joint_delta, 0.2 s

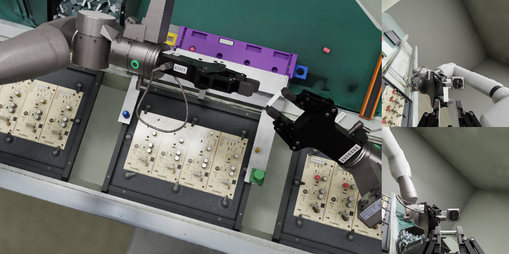R joints 44 59 -87 -103 4 -55 -20, 333 -22 248, 20 89 40, 73 -41 55, 26. L joints -79 55 113 -95 -117 14 -65, 347 30 243, -11 -97 20, -51 23 83, 26. Camera 141 45 854, 20 8 -98, 27 -96 -2

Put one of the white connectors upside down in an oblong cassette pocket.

R500500500500500500500493 L498482492477482491551501
